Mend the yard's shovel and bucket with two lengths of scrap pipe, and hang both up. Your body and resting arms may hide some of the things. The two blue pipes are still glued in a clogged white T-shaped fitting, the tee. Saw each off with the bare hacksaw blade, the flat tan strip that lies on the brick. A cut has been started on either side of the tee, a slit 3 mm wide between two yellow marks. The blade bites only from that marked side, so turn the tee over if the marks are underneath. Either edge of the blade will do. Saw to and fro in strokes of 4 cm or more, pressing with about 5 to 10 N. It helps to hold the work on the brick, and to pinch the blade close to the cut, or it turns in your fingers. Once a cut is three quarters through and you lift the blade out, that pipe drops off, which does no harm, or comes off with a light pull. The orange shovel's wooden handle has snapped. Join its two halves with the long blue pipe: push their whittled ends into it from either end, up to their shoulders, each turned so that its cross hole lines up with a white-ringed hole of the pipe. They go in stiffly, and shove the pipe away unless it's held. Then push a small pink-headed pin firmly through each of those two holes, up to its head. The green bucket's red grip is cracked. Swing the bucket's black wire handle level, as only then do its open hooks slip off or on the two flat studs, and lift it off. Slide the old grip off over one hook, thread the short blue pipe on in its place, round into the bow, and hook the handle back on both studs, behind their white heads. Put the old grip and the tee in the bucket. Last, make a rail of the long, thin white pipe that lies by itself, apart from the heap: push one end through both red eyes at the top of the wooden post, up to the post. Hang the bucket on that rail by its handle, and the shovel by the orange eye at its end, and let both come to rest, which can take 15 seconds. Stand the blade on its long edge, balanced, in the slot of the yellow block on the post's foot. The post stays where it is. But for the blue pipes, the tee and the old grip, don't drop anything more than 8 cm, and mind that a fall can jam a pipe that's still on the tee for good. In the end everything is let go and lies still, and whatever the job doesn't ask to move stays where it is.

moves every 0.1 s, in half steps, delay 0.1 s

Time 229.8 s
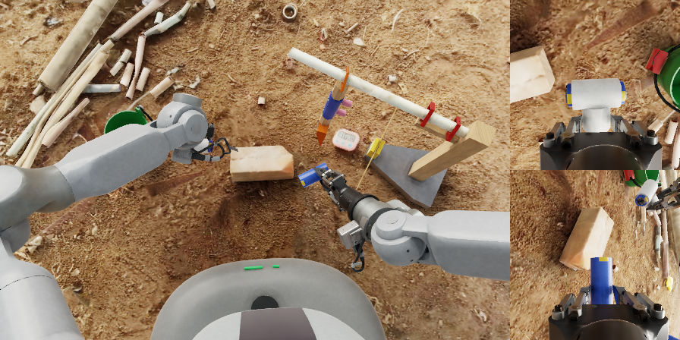C574 R540758318463572558458431559033e637645261 L462774352500595532403492523040e403661274

L427494516502522504490
L422492520502522506490e474446500
L449492516502512504490e489452509
L446490518500512506490
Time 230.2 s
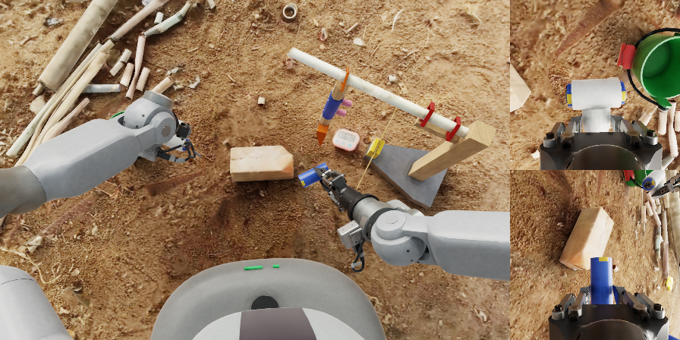C574 R540758318463572558458431559033e637645261 L449774354501595532407489536040e397654272

L440490517498520504490
L416486524499522508490
L414486521495522510490e495446512
L422486520493522510490e508444523
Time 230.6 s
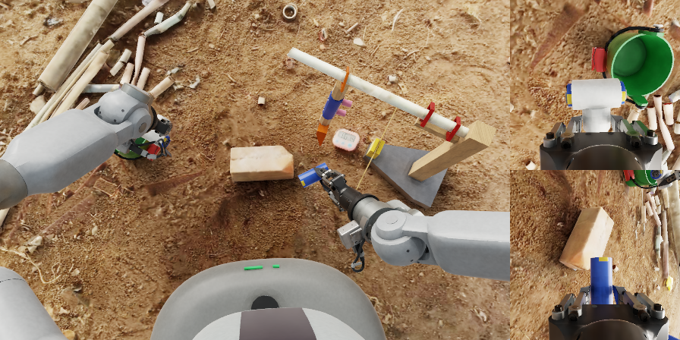C574 R540758318463572558458431559033e637645261 L438773355504596528415488552040e396647273

L428482527495520510490
L426488522491520511490
L428490523489524515490
L448488524495514512490e526470528
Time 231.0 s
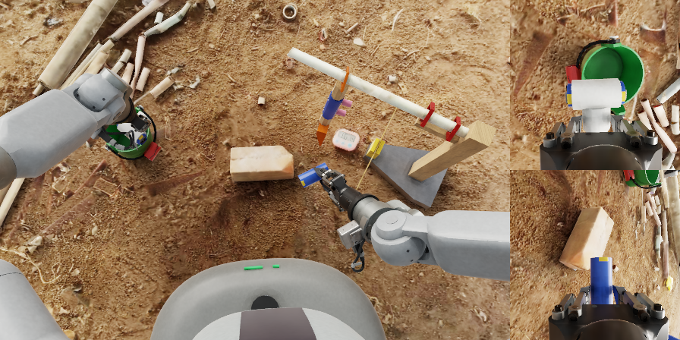C574 R540758318463572558458431559033e637645261 L423772358500598520428486568040e400639278

L460504519495512510490e536482533
L465518511489518511490
L463516513491514511490
L475514516498504506490
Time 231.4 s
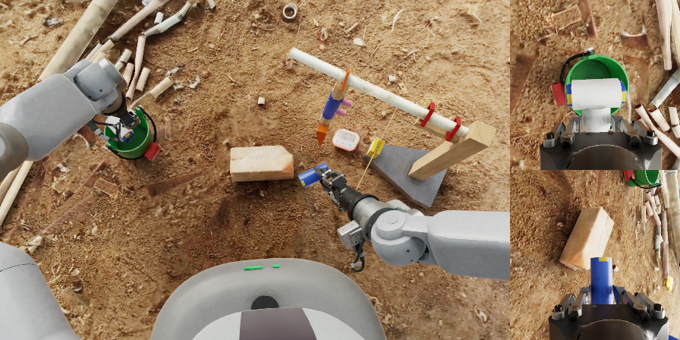C574 R540758318463572558458431559033e637645261 L418775359496599514436487575040e405638283

L487518509
L496518504
L496512506
L497510508e515500511
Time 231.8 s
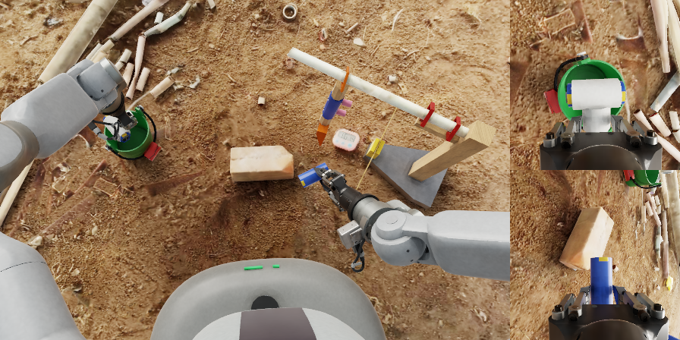C574 R540758318463572558458431559033e637645261 L417779359496599514436487576040e408641285

L497510508e517500511
L493508510502502504490
L493506512
L498504506
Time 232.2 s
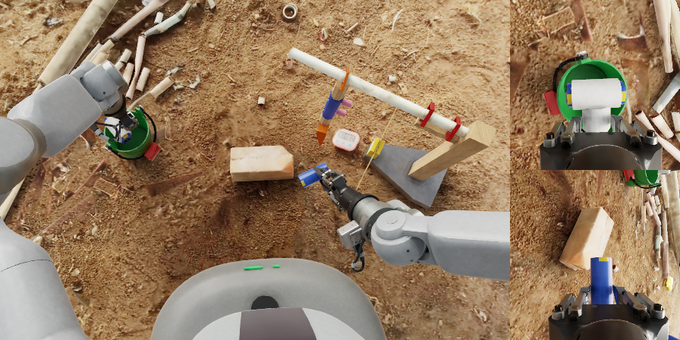C574 R540758318463572558458431559033e637645261 L417782360495599514436486576040e411642286

L497498508
L495494508
L495494508
L497496508
L497496508
L497494508
L497494508
L497496508
L497496508
L497496508
L498496506
L500494506
L500496506
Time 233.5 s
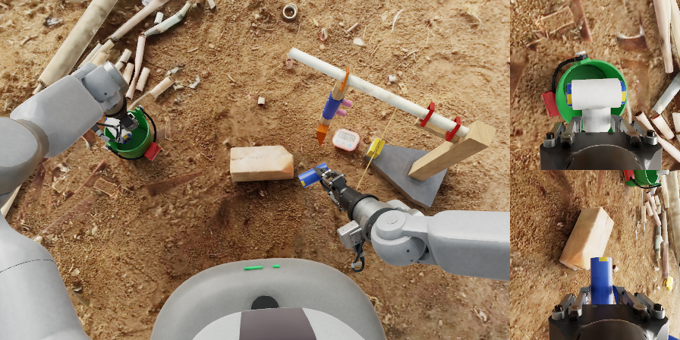C574 R540758318463572558458431559033e637645261 L417782360495599514436486576040e412644286

L500496506
L500496504
L498496504
L500496506
L498518504
L496542504
L496556500
L494554504
L493550508
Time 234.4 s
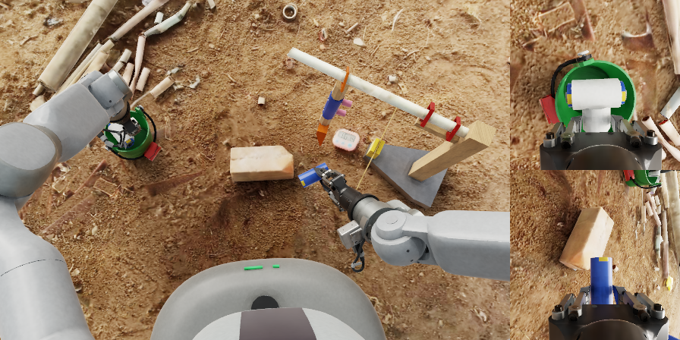C574 R540758318463572558458431559033e637645261 L416793359495599514437486576040e415651287

L492550505
L494528506502498500514
L493506508502498500512
L497492512502498500509
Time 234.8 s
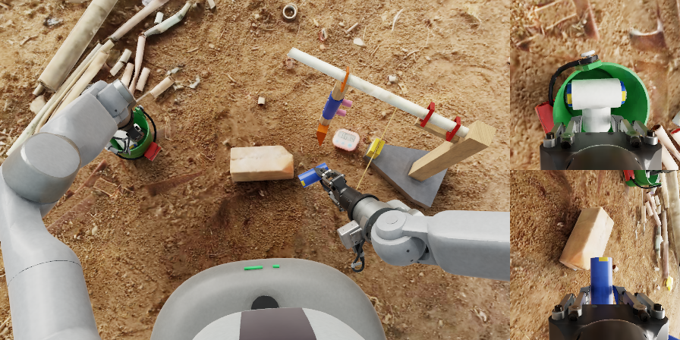C574 R540758318463572558458431559033e637645261 L415799359495599514437486576049e419658286

L500496506
L502496504
L502496506
L502496504
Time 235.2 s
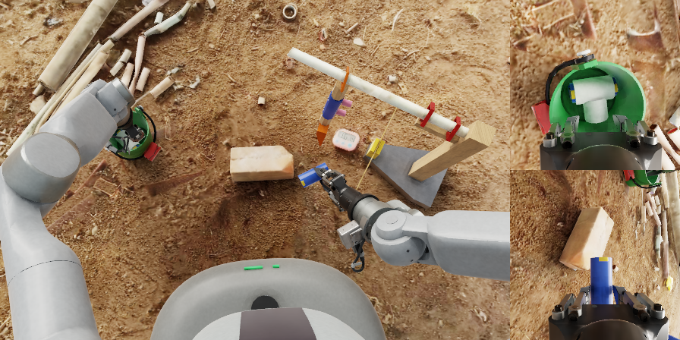C574 R540758318463572558458431559033e637645261 L415799360494599514436486576050e417655286

L502450504
L502406504
L502384506502506502480
L511398493500512504480
L514442477497522510485
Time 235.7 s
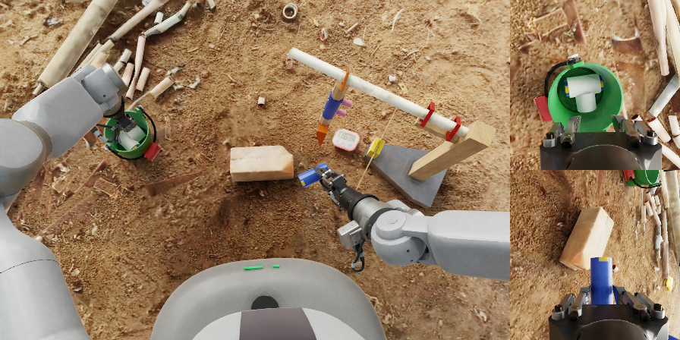C574 R540758318463572558458431559033e637645261 L415779360493599515439484578034e411642286

L508476475499530516500
L507502462498532520500
L509504465498532520500
L509508463497534518500e521474514
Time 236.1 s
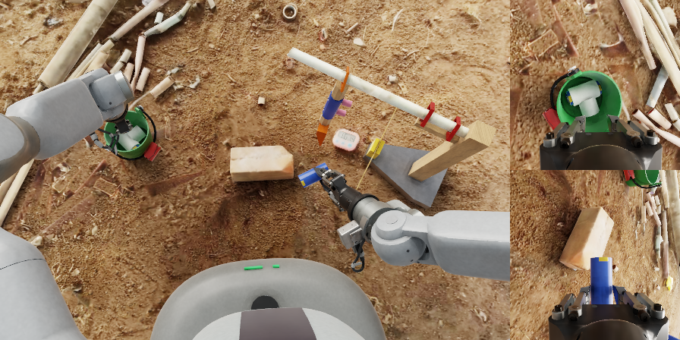C574 R540758318463572558458431559033e637645261 L415777354483597517460477589030e410634287

L505508462499534518500e523476516
L501510460498532520500
L503514456498532520500
L505514458499532518500
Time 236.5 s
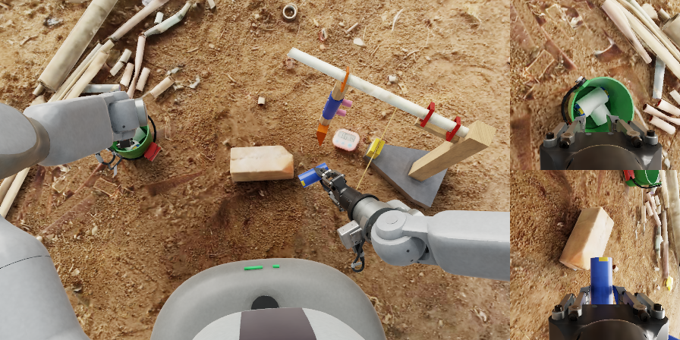C574 R540758318463572558458431559033e637645261 L415780347474594522486474596030e415630289

L503516458497532518500
L501514462499530518500e535494517
L500512468499524514500e535496517
L498510472497520512500
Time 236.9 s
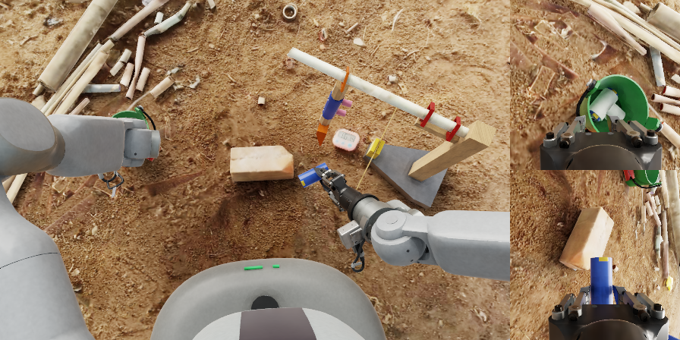C574 R540758318463572558458431559033e637645261 L415783339467591527511475596030e420630292

L499502488499512508500
L501502490500508506500
L499504488500510506500
L499508484500512506500e529498512
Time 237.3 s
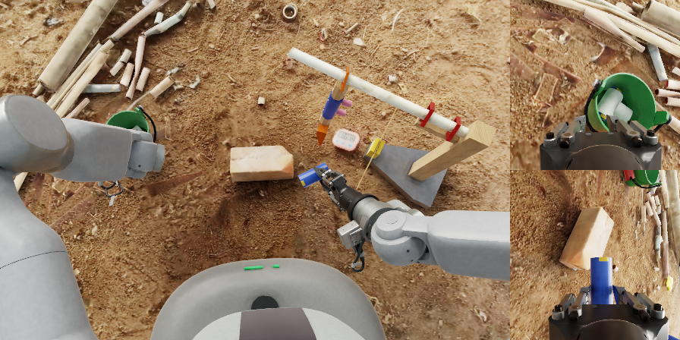C574 R540758318463572558458431559033e637645261 L415783338465589529518476595030e423630293

L501508484500512506500e533498513
L501504486499512508500
L499502488500510506500
L501504490
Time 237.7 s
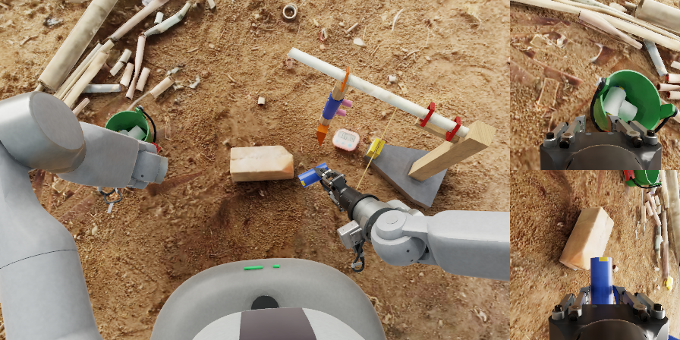C574 R540758318463572558458431559033e637645261 L415785335464588531527478594030e427630295

hold
hold
hold
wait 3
L492516505502500502487
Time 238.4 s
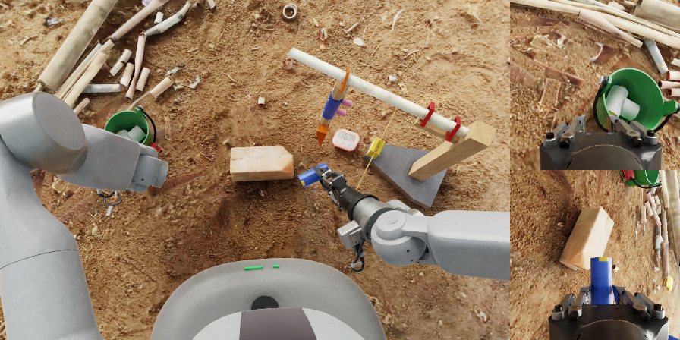C574 R540758318463572558458431559033e637645261 L415785334464588531527478594030e427632295

L485532511504500502487
L487532511504500502491
L491522515
L493518515
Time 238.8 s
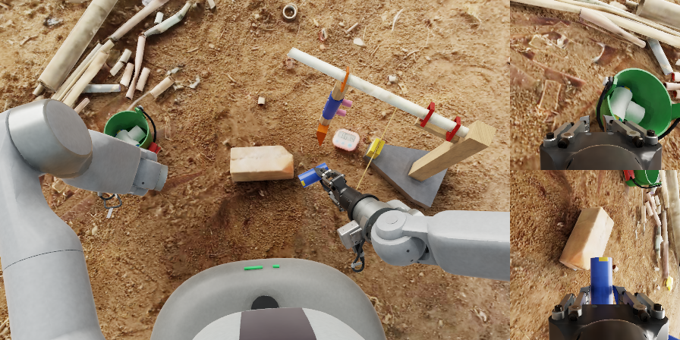C574 R540758318463572558458431559033e637645261 L413791335463587533528477593018e428636295

L491518511
L495512508e514510503
L495510508e514508503
L493510510
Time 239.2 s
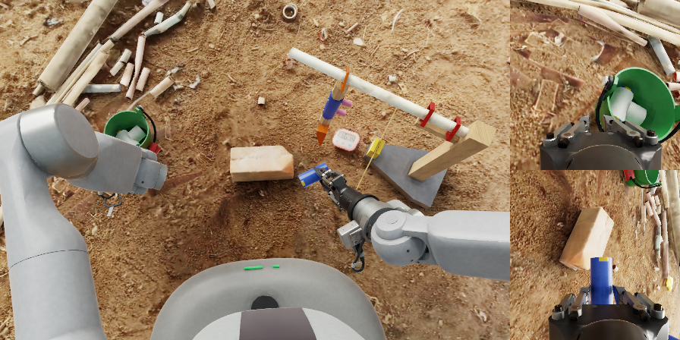C574 R540758318463572558458431559033e637645261 L412794337463587533528476593018e429640295

L489512507
L494514506
L494510506
L496504504500500500482
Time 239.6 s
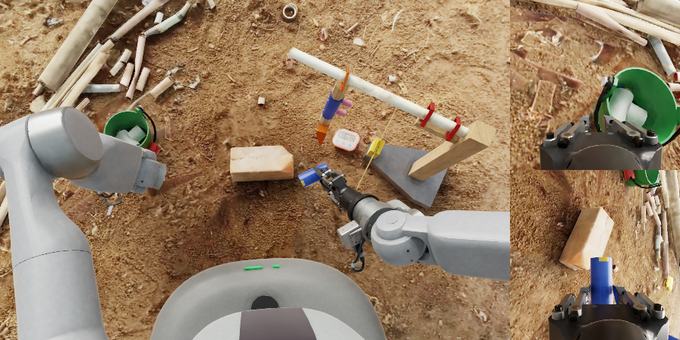C574 R540758318463572558458431559033e637645261 L410796338463587533528476593014e430642295

L498500504500500500482
L498500502500500500491
L500500502500500500495
L500500502500500500495
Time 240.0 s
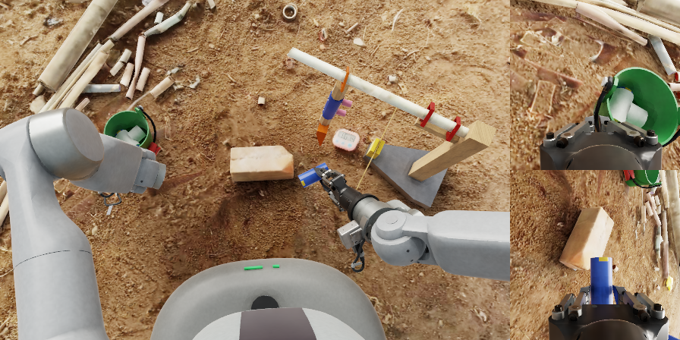C574 R540758318463572558458431559033e637645261 L410796338464587533528477593006e428640295

L498500502500500500495
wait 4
L504496498493500487495
L508492495486498477495
L508488495482496473495
L508486495482498473495
L508486495484498473495
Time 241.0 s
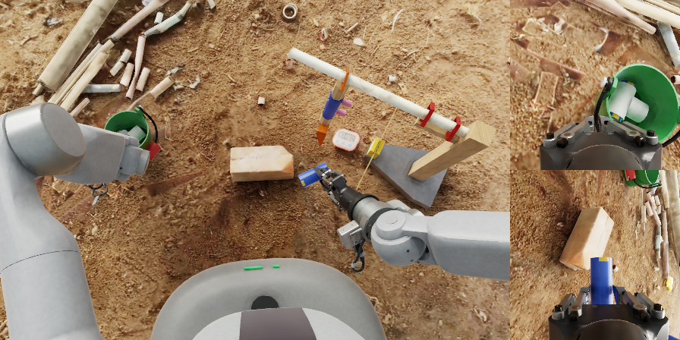C574 R540758318463572558458431559033e637645261 L412794337480595523524483596006e424636294

L508486497484498473495
L506486498482498473495
L506484498482498473495
L506484500484498473495
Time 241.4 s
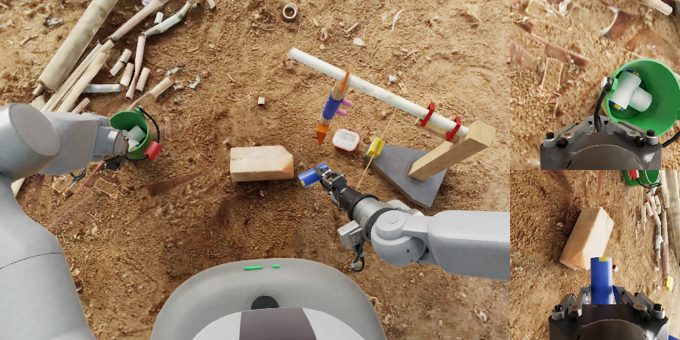C574 R540758318463572558458431559033e637645261 L414791336499600509521491597006e418634291

L504484502484496473495
L502484504484496473495
L502484506484498475495
L499484508484498475495
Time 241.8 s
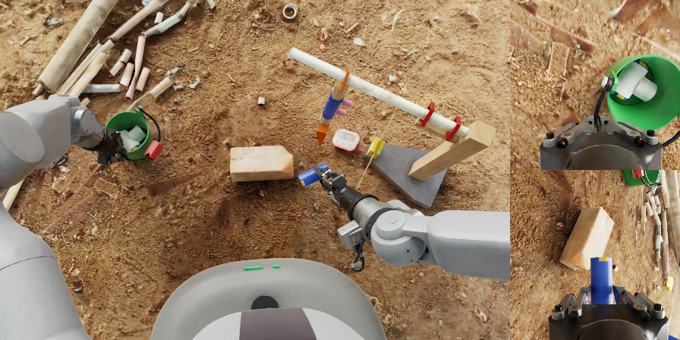C574 R540758318463572558458431559033e637645261 L415788335519598496518500598006e413640288

L499484508484498473495
L493492510493498485495e487548483
L491500511e491516489
L501498508
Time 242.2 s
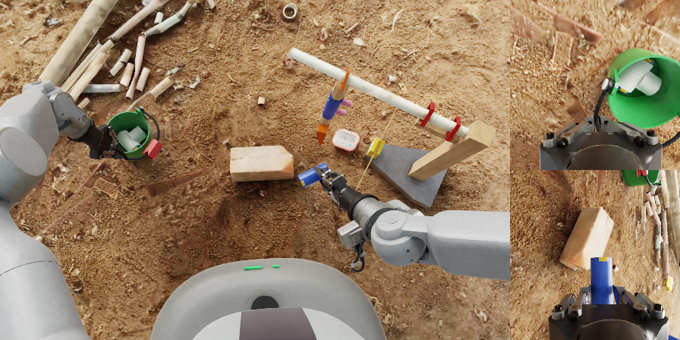C574 R540758318463572558458431559033e637645261 L415786335530595490518505598006e411648285

L502498504
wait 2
L500496502496500498495
L500496500490502495495
L500492506494502496495
